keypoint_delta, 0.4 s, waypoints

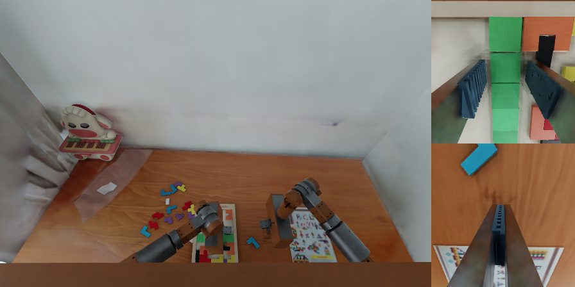R 210 829 267, -3 100 1, 0 -1 100, 0. L 19 863 256, 22 98 0, -1 0 -100, 39. Base. Camera 885, 0 75 66, 100 0 0

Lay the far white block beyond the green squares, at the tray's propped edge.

R500500500 L499496500499500504499501495 B500500500
